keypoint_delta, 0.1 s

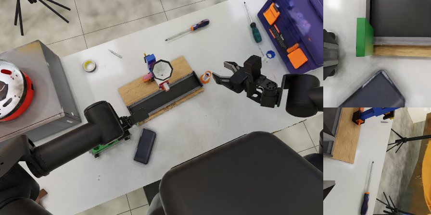R 236 701 288, -57 53 62, 74 0 68, 61. L -166 857 51, 0 100 -2, 50 -2 -86, 18. Camera 893, 0 98 19, 100 0 0

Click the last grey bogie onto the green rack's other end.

R500500500503500503497500497 L500500501491500514509500482
